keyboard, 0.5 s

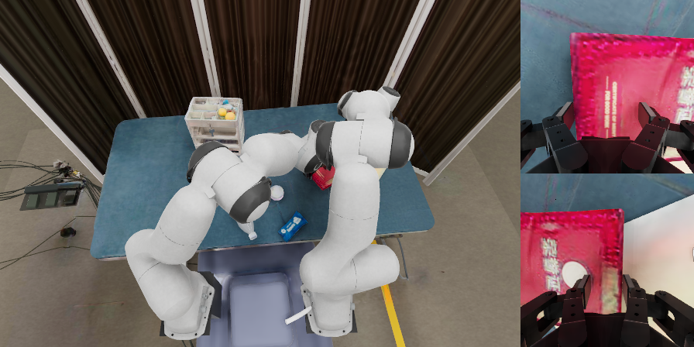R 372 1052 720, -22 97 -13, 82 26 51, 36. L 221 1060 628, 12 99 7, 84 -13 53, 70. Camera 1118, -2 86 51, 100 2 0

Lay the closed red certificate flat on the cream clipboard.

R> d31 f1 w10 q15 L> d56 f1 s23 q15
